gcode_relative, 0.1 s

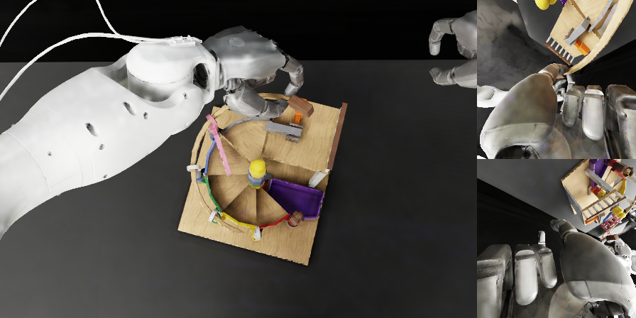R 583 -268 250, 1 26 -97, -100 5 0, 23, tips -48 -78 195, -44 -108 195, -26 -77 96, -8 -80 90, 10 -86 79. L 505 -36 281, -23 -51 -83, 92 -40 -1, 6, tips -42 88 188, -41 100 188, -25 79 99, -6 81 93, 14 87 84. Camera 260 33 1030, 20 0 -98, 2 -100 0

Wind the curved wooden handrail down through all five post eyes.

T1 G91 G1 X0.0 Y0.0 Z0.0 A0.0 B0.0 C0.0 S25.8
T2 G91 G1 X0.3 Y1.7 Z-0.5 A0.0 B0.2 C0.8 S0.0
